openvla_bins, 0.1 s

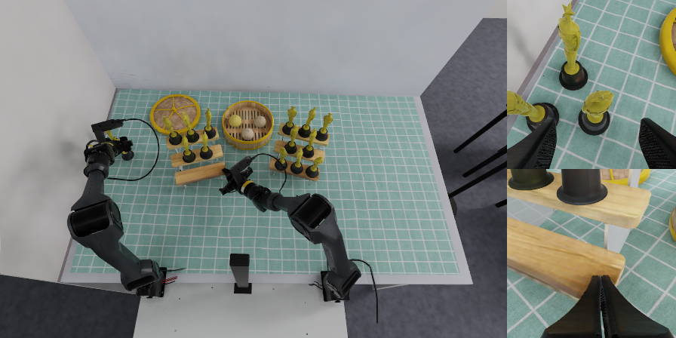R -107 11 1064, -62 -44 65, 75 -58 32, 0. L -513 -87 1029, -26 -22 94, 93 -32 18, 65. Camera 1022, 2 -46 -89

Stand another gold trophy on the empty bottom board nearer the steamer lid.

128 129 130 128 128 128 0 126 127 136 128 128 128 168
